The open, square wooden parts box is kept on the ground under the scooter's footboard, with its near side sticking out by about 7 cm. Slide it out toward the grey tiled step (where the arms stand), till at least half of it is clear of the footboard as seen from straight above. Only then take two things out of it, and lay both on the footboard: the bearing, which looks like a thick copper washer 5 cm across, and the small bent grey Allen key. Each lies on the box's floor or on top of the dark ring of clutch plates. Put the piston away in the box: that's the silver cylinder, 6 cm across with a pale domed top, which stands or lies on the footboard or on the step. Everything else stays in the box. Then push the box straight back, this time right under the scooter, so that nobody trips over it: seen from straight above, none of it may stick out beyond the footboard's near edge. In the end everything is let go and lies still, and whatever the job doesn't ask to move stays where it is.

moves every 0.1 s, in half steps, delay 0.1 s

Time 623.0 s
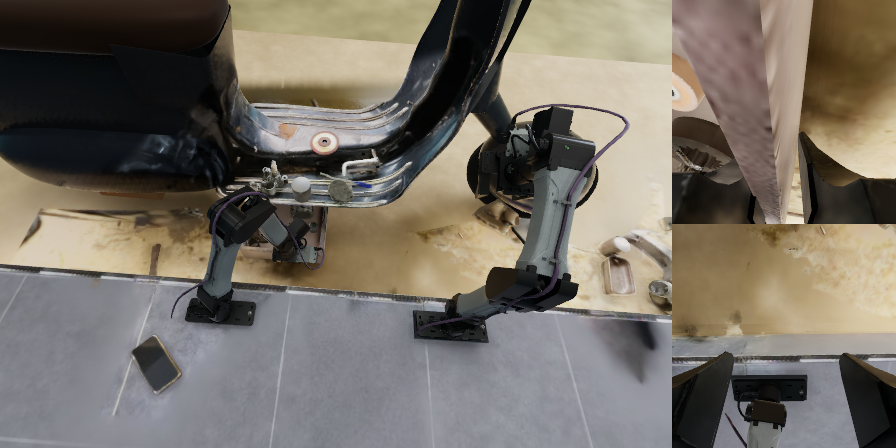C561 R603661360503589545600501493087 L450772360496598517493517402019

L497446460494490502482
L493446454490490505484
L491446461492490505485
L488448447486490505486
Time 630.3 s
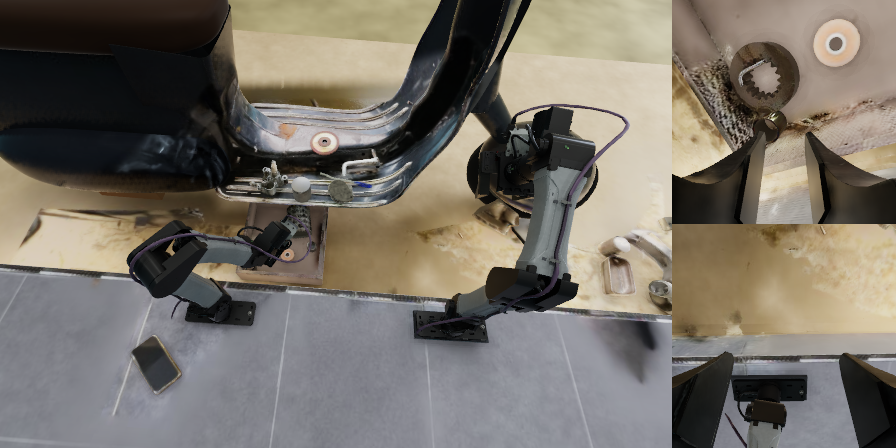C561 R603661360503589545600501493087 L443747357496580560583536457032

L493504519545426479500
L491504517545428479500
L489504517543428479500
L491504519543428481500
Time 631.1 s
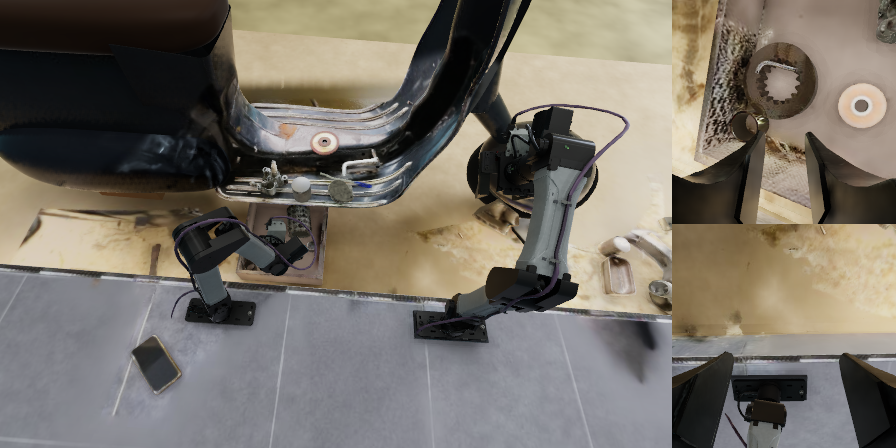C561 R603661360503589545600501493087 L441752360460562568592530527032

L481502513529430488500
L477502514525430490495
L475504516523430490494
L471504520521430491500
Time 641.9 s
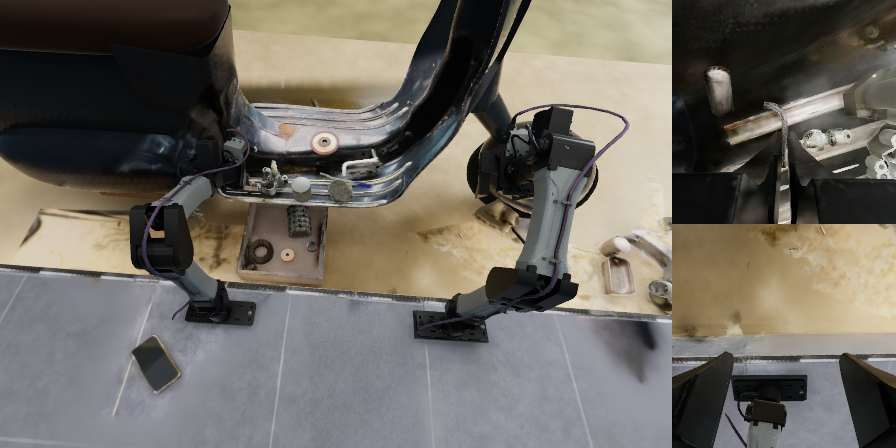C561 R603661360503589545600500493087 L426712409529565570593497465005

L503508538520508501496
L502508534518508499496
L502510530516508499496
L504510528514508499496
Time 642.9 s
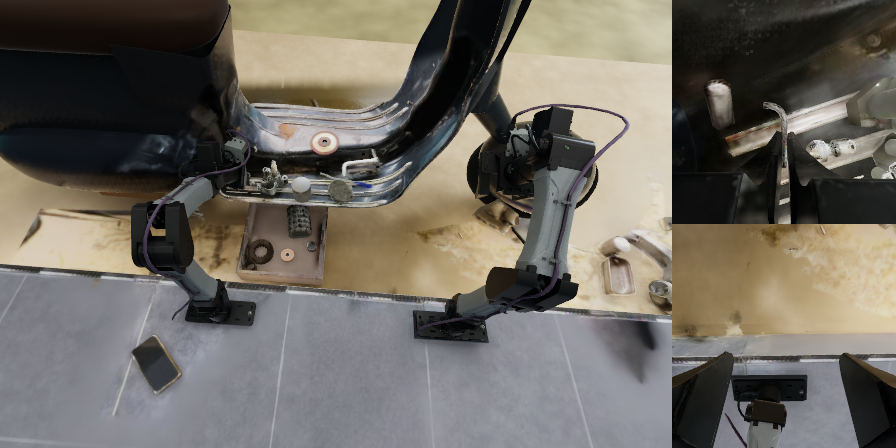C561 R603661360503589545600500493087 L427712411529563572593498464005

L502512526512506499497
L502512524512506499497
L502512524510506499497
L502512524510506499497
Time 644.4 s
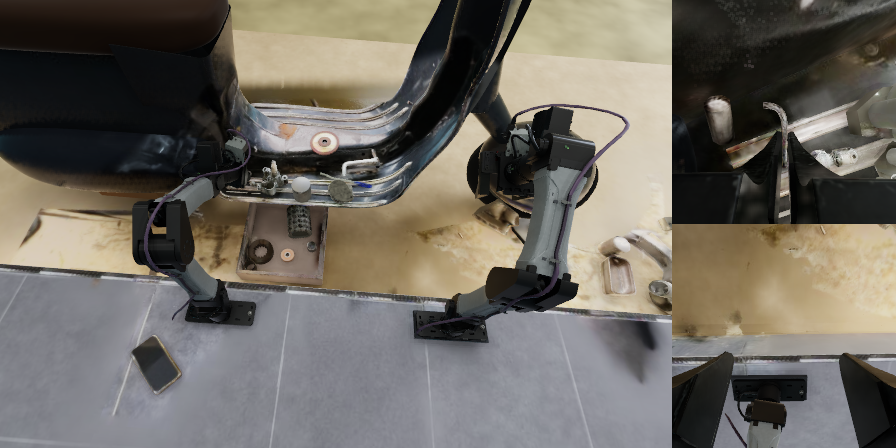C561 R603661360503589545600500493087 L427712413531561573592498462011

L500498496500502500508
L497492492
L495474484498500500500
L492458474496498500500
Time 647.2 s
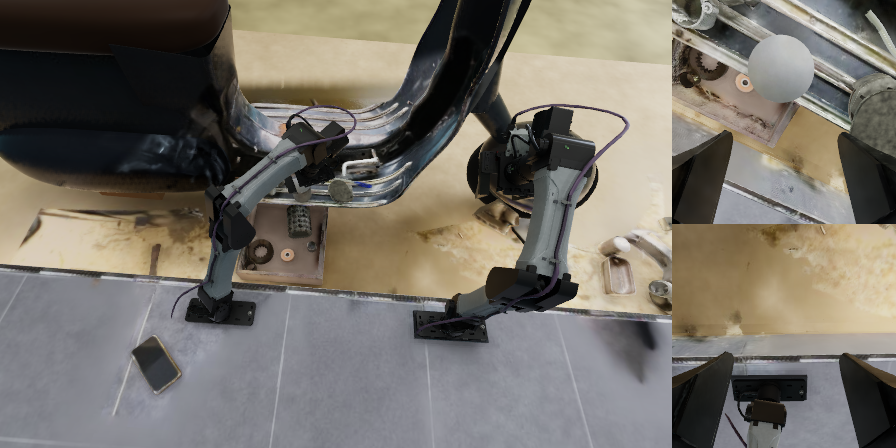C561 R603661360503589545600500493087 L479690386475587542590505543085

L495482518512494499500
L495482518512494499500
L495482520512496499500
L497482520514496497500
L498480522514496497500
L495482520514496497500
L495482518512496499500
L495482518512494499500
L495480518512494499500
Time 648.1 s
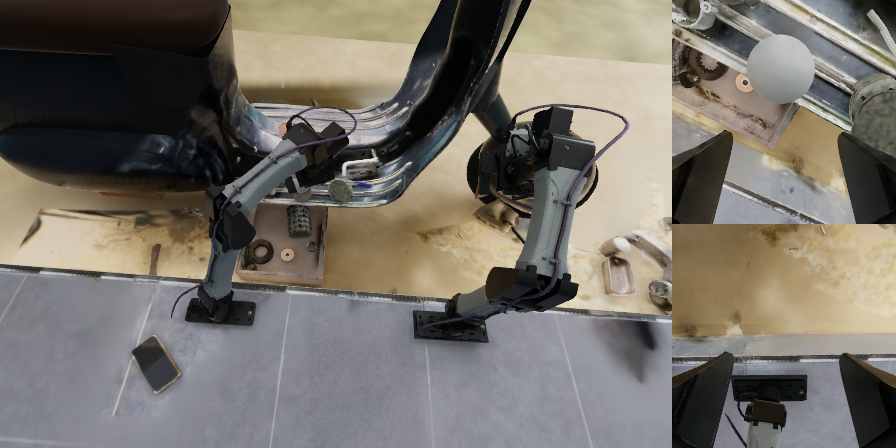C561 R603661360503589545600500493087 L479691387475587543590505543085

L495480520514496497500
L497480520514496497500
L495480520514496497500
L495480518512496499500
L495480518512496499500
L495480518512494499500
L495480520514494497500
L495480520514496497500
L495480520514496497500
L495480518512496499500
L493480519512496499500
L493480519512494499500
L494484522512494499500
L492490525514496497500
L486502533514496497500
L479514538512496499500
L473516548516496497500
L474514554518498493500
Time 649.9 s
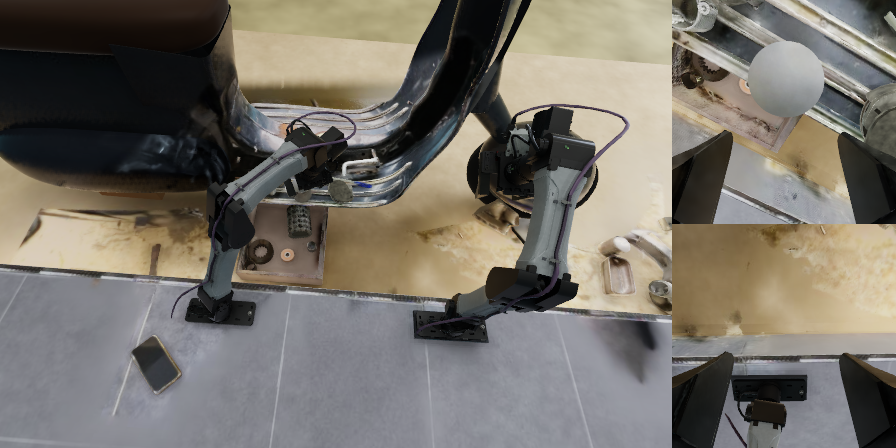C561 R603661360503589545600500493087 L476698388472587540589509544085

L478512552520498493500
L486504553521500491500
L495494546521502491500
L497488542519502491500
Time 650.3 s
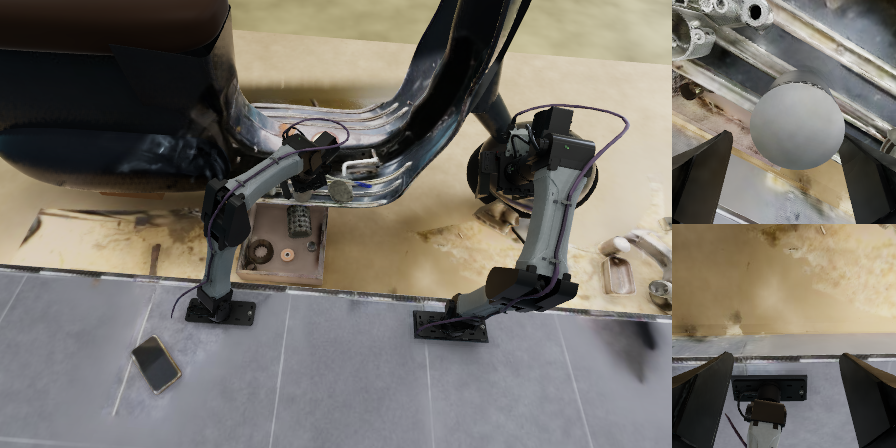C561 R603661360503589545600500493087 L472707392471587539589509545085

L499480538519502491500
L496478534517500491500
L498474528515500491500
L498470524515500491500
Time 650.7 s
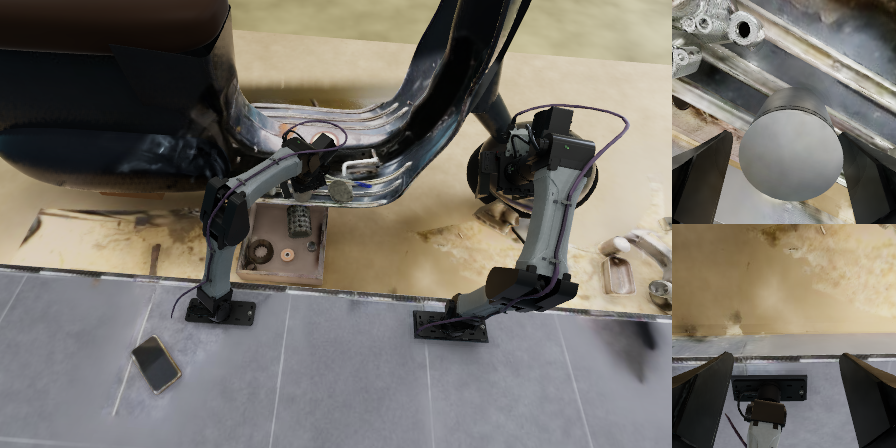C561 R603661360503589545600500493087 L472710395472587541589508545085

L499466520516500493500
L499466518514500493500
L499462518514500493500
L499462518514500493500
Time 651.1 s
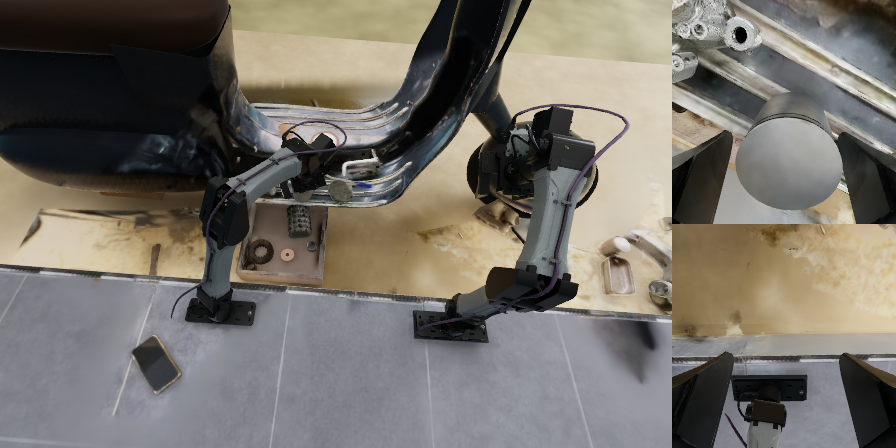C561 R603661360503589545600500493087 L472710395472587541589507544085

L499462518514500493500
L499462518514498493460
L499462518514498493460
L499462518514498493471
L497462518514498495481
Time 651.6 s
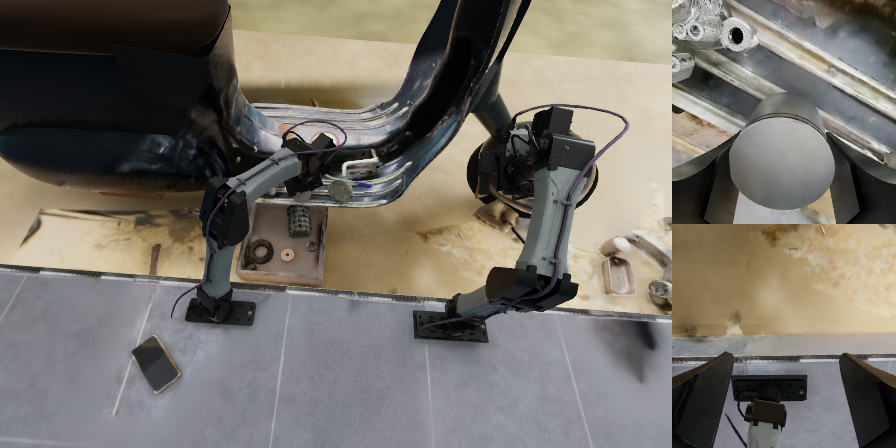C561 R603661360503589545600500493087 L472710396473587542589506544061

L497462516514498495480
L495462514514498495480
L497458512514498495490
L499452510514498495490
L500438504514498495490
L504424498514498495490
L510410493514498495490
L509404489514498495490
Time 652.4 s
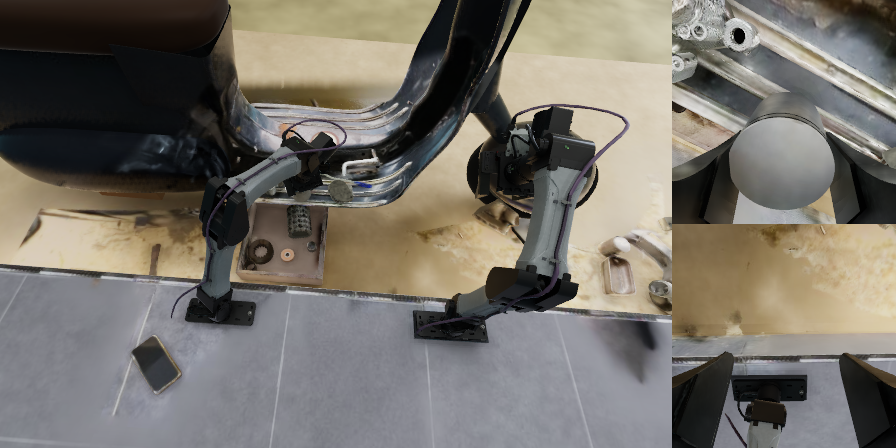C561 R603661360503589545600500493087 L472707396474587542589506544061

L509412485514498495490
L507426481510498497490
L501436484510498499490
L499442490512498497490
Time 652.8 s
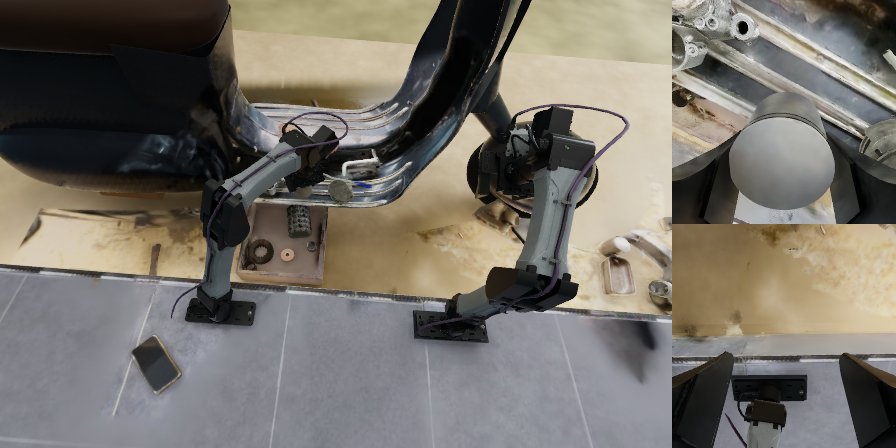C561 R603661360503589545600500493087 L474700394475587543590504544061

L500452494512498499490
L498456496512498497490
L500454498512498497490
L500454500514498497490
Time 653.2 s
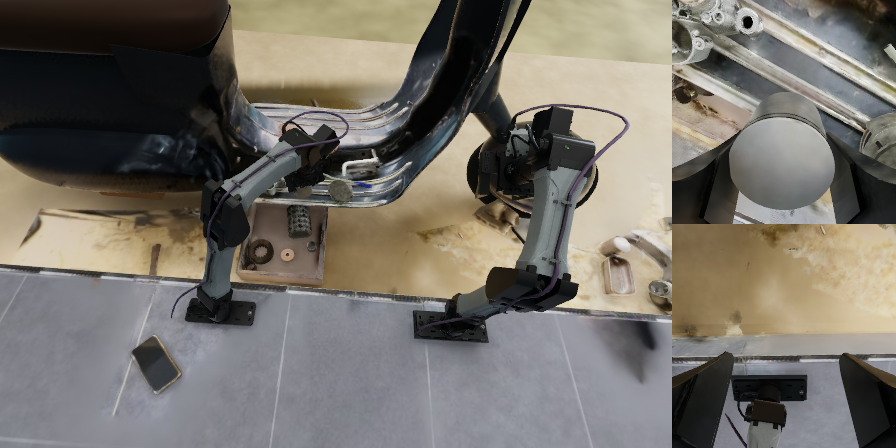C561 R603661360503589545600500493087 L474700393474587542590505544061

L500454500514498497490
L502454502514498497490
L502454502514498497490
L500454502514498497490
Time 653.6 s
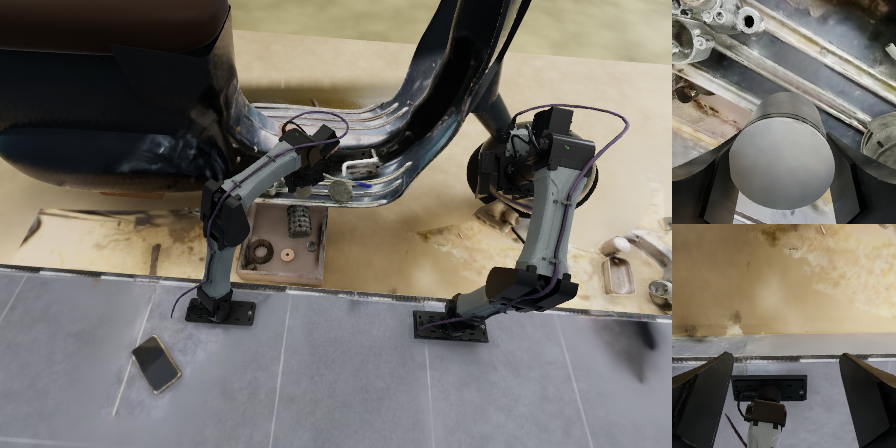C561 R603661360503589545600500493087 L474700393474587542590506544061

L502456502514498497490
L502456502514498497490
L502456502514498497490
L502456502514498497490
L502456504514498497490
L500458504514498497490
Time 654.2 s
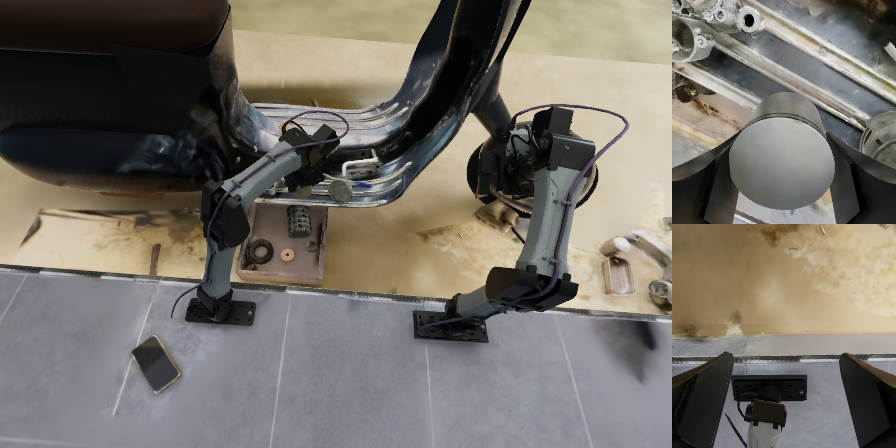C561 R603661360503589545600500493087 L475698393475586544590504544061

L496468504510498497490
L494480502508498499490
L496486502506498500490
L496486504
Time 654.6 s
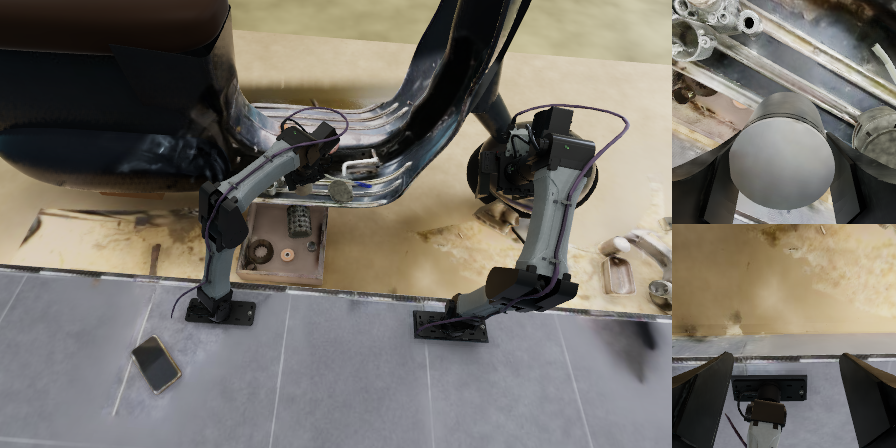C561 R603661360503589545600500493087 L475696393475586545590502545061

L496486504
L496486504
L496486502
L496486502
L496488502
L496490502
L498490502
L498492502
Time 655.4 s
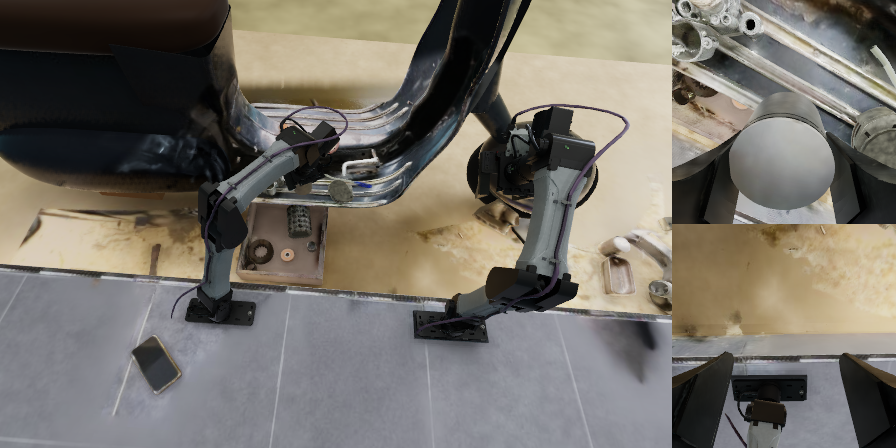C561 R603661360503589545600500493087 L474695393475585546590502544061

L498492502
L502494502504508500490
L506494502504516500490
L507502489504534500490
L511510479502550500490
L514520465500564500490
L519522463500574498490
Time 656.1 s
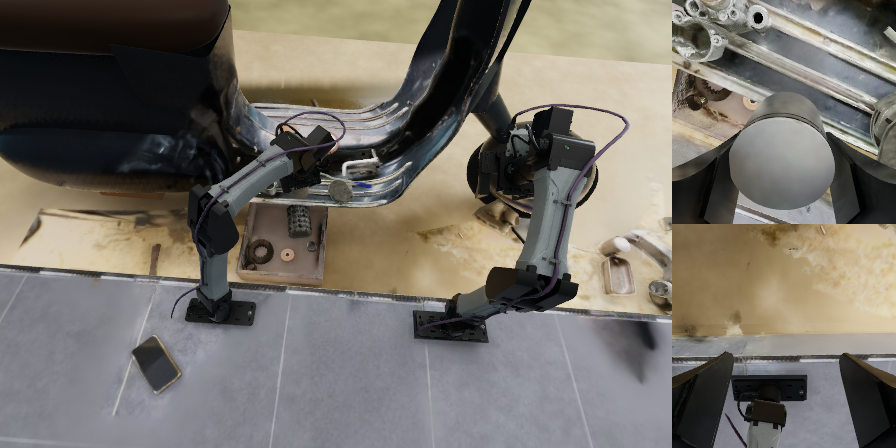C561 R603661360503589545600500493087 L471697386482586548597506525061

L521528460500578498490
L521532462500580496490
L524536464502580496490
L526540466502582494490
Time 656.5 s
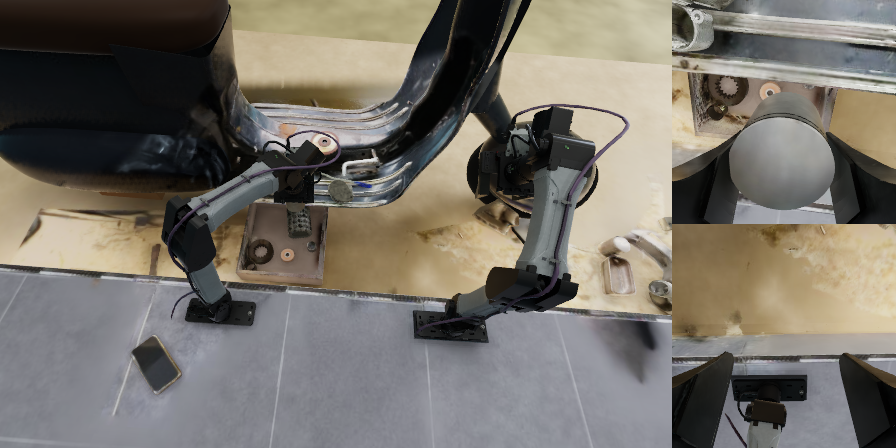C561 R603661360503589545600500493087 L469701378495588548600508495061

L530542468503582492490
L532544470503584492490
L532550474505584490490
L535554478507584487490
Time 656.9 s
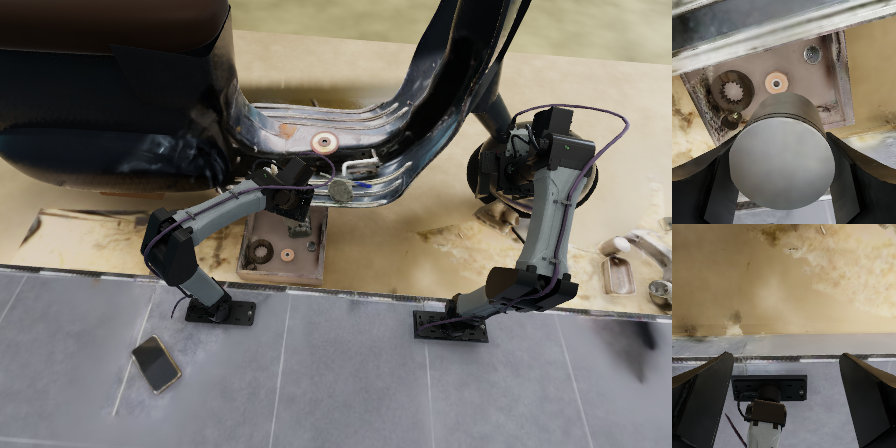C561 R603661360503589545600500493087 L468709370511589544592508461061

L537560483509584483490
L537564491511584481490
L540574503514584477490
L539584513518584475490
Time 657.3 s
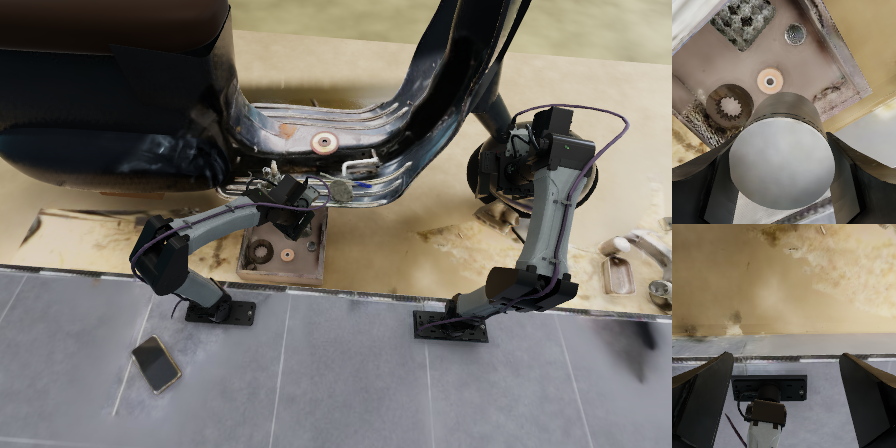C561 R603661360503589545600500493087 L468721363527590535571506430061

L537596519520582473490
L538606523520580473490
L538620525516570475490
L536626524512560477490
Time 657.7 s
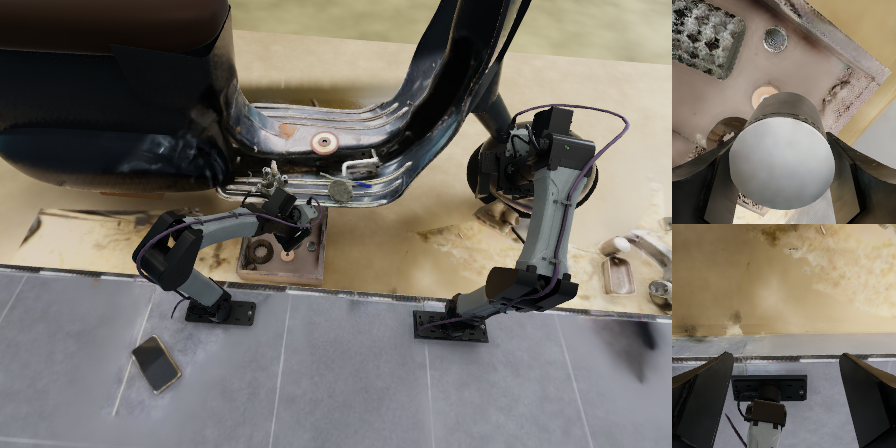C561 R603661360503589545600500493087 L467739363541588525546504411061

L540614523511542479490
L542602525511528479490
L546592523509518481490
L545590519507512483490
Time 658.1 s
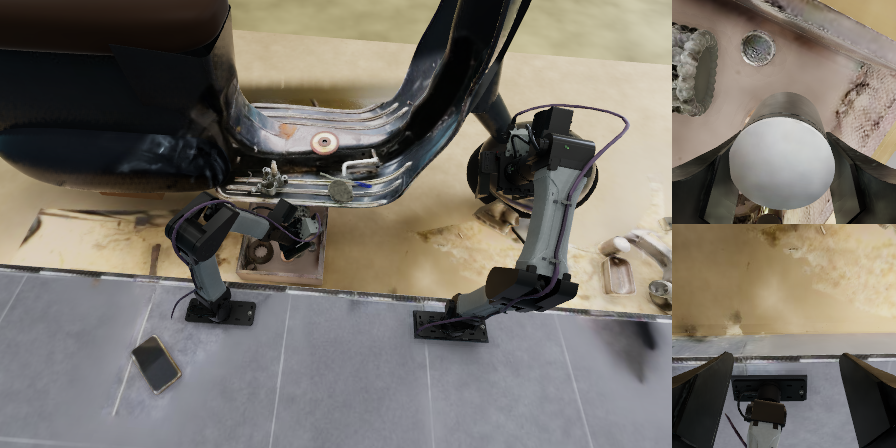C561 R603661360503589545600500493087 L469757365545587519534502406061

L541586509505510486490
L541582507503510486490
L538562505503510486490
L532548506503508486490
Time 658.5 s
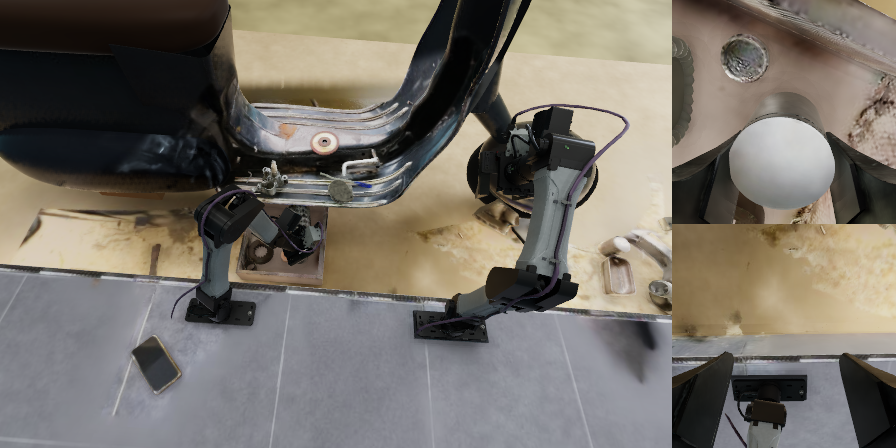C561 R603661360503589545600500493087 L470771364545588516532501405061

L528532502503506486490
L524528498501506486490
L520524495499508488490
L518522493497506490490
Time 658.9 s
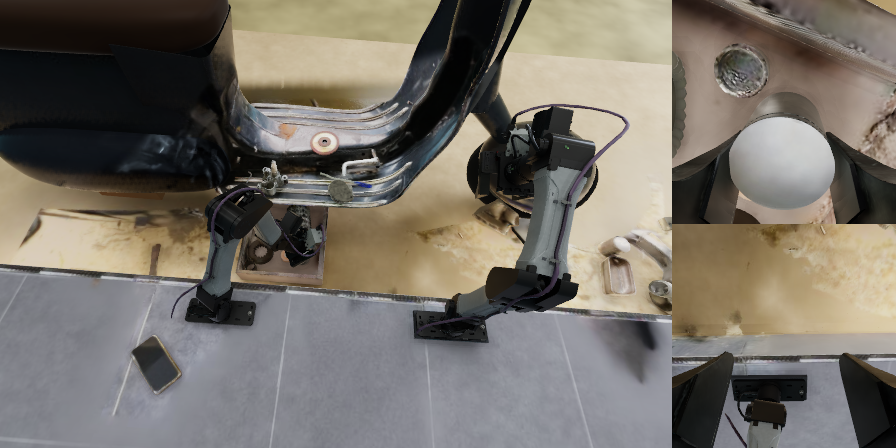C561 R603661360503589545600500493087 L471774365545587518532502405061

L518518493497506490490
L518516493497506488490
L517516491497506490490
L515516489497506490490
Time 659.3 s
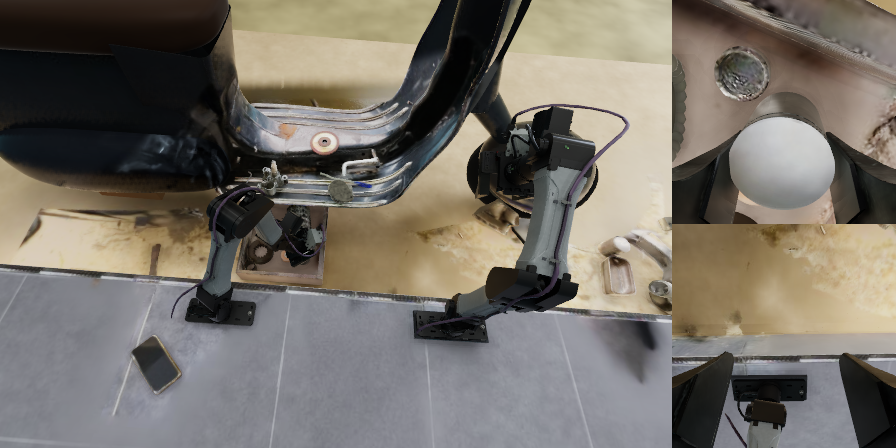C561 R603661360503589545600500493087 L472774366546587518532503405061

L515516489497506490490
L515514489497506490490
L515516489497506490490
L515516487497506490490
L515516489497506490490
L515516487497506490490
L513516487495506490490
L513516487495506490490
L513516487495506490490
L513516487495506490490
L513516487495506490490
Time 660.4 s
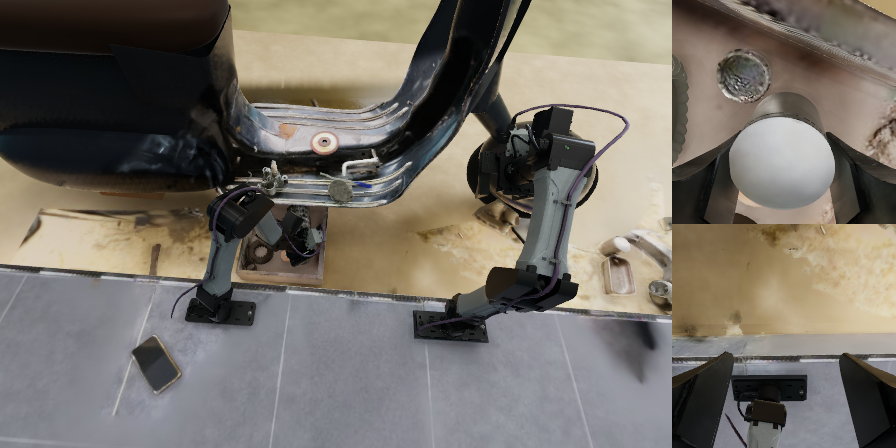C561 R603661360503589545600500493087 L472774366546587518532502405061

L511512487497506492490
L509508491498506494482
L509508491498504494482
L504498502500500498482
L499490512504496504490
L499490512504498504516
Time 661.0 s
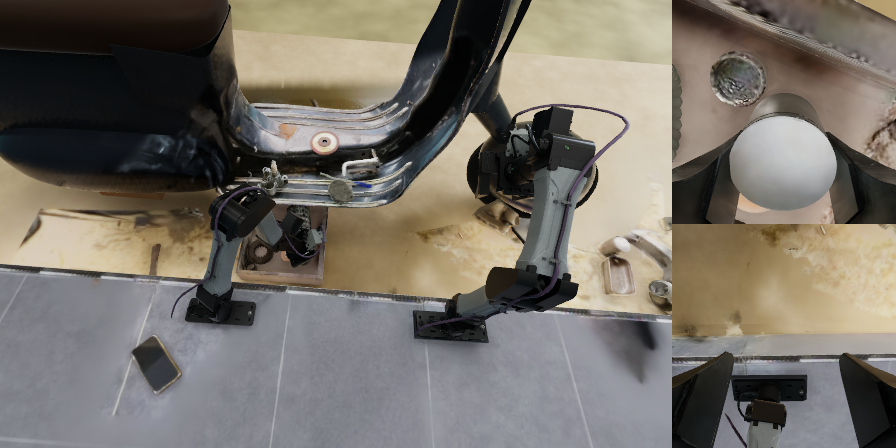C561 R603661360503589545600500493087 L472775365547586517531502405059

L499490512504498504516
L499492512504498504514
L494494504
L492496501
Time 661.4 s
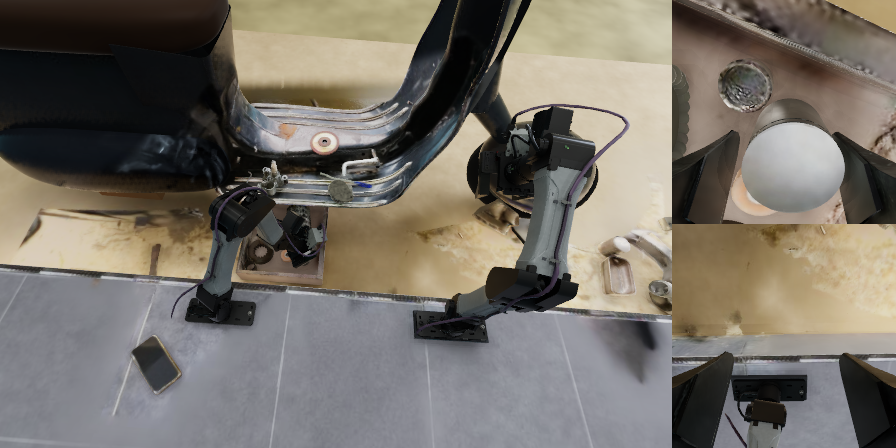C561 R603661360503589545600500493087 L473774367548586518532503405074

L490496501
L492496501
L486492497500498506500
L481486491498498506500
L473470486497500508500
L464454478495500508500
L462434477498504504500
L458424473500508500500
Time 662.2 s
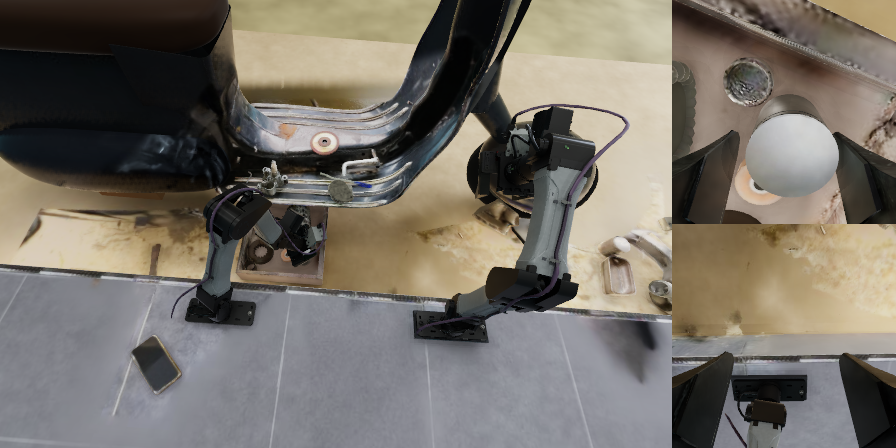C561 R603661360503589545600500493087 L473768366548586519531503405074

L445440482503516488500
L435456488506522478500
L423488489506522472500
L425504489506524468500
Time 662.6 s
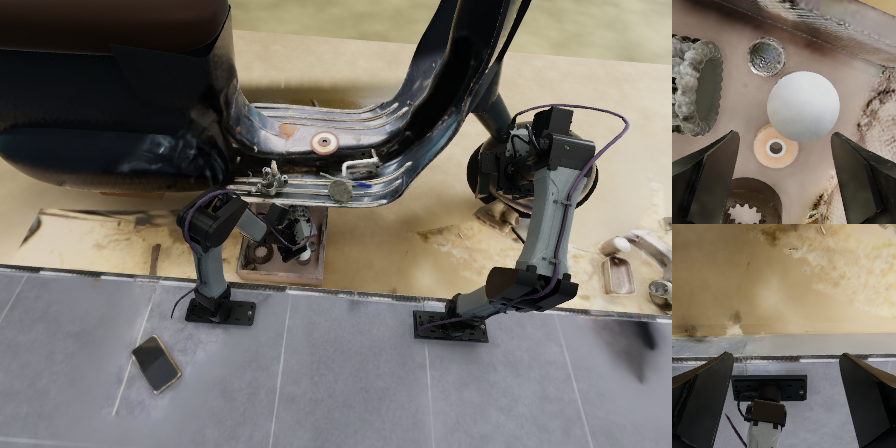C561 R603661360503589545600500493087 L463761366556581519528503404074

L439508494508524467500
L447514494506522470500
L459520483502518476500
L465518480501514480500
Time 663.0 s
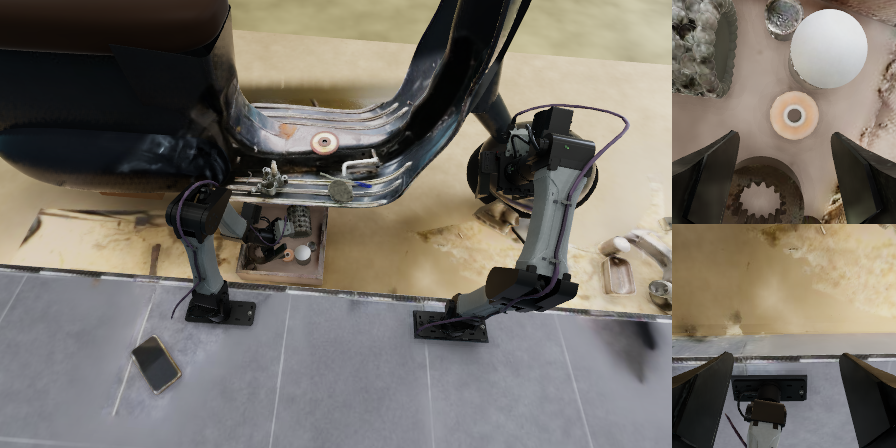C561 R603661360503589545600500493087 L451763369569570518525501403074

L477512482499510486500
L483508485497506490500
L493504484496506494500
L497504482494504496500
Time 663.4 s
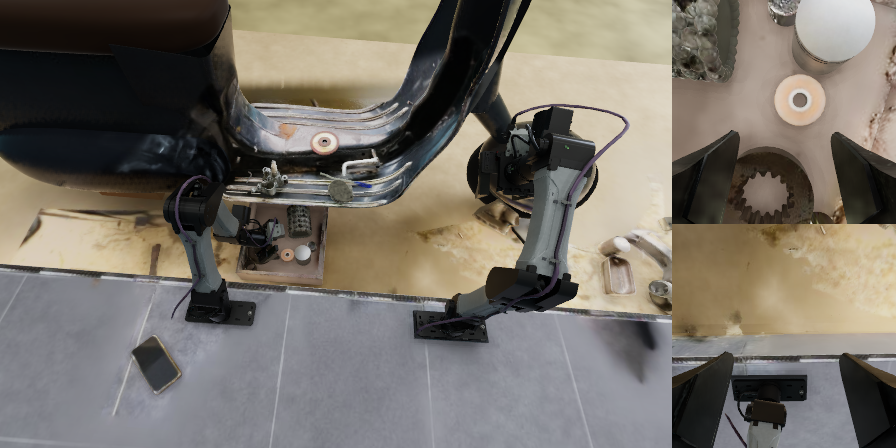C561 R603661360503589545600500493087 L449764370571567519523503403074

L496506478492504497500
L496506476492502497500
L496506476490502499500
L496506476490502499500
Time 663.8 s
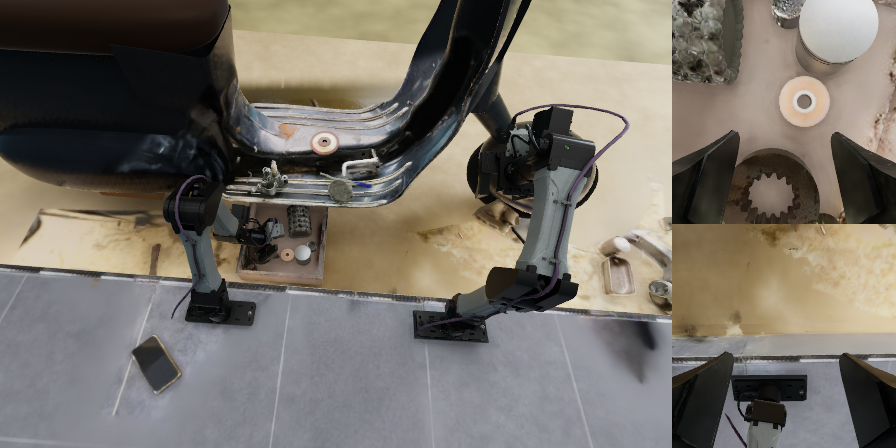C561 R603661360503589545600500493087 L449764370572567519522504403074

L496508476490502499500
L496506478490502499500
L496506478490500499500
L496506476490500499500
L496508474490500499500
L496508474490500499500
L496508472488500499500
L496508472488500499500
L496508472488500499500
L496508472488500499500
L496508472488500499500
L496508474490500499500
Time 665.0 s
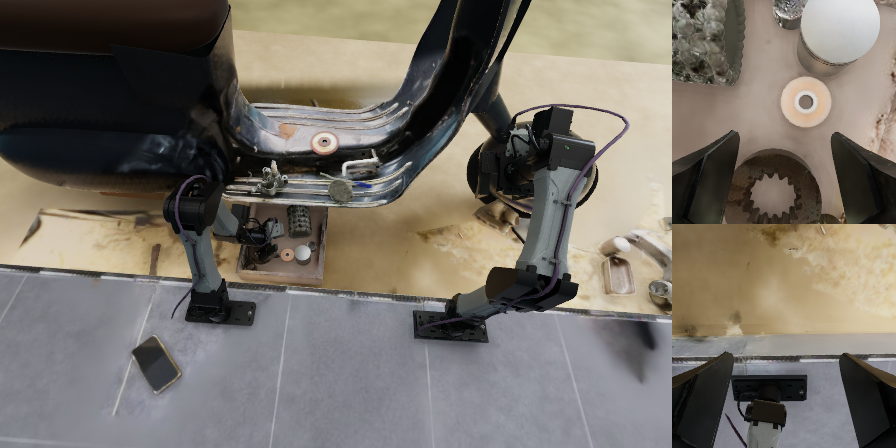C561 R603661360503589545600500493087 L449764370572567519522504402074

L496506478492500499500
L497506482494502498500
L499504484
L499504484
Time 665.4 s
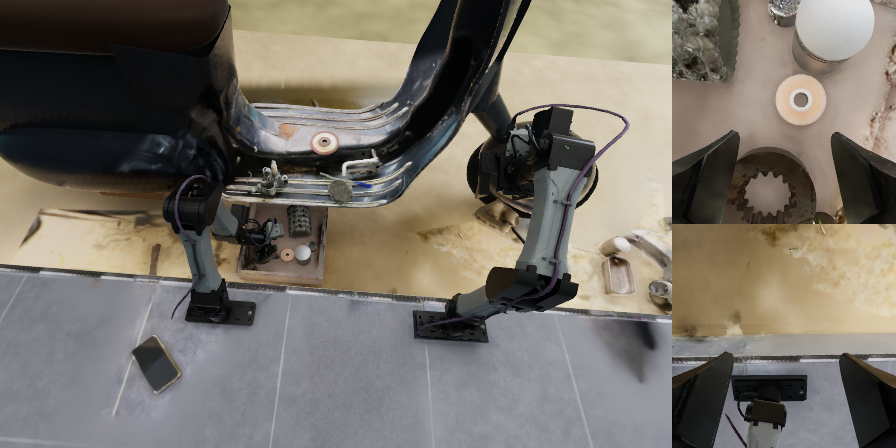C561 R603661360503589545600500493087 L449764369572567517522502402074

L499504488
L499504488
L499504490
L503506490
L507510489
L519520491498502498500
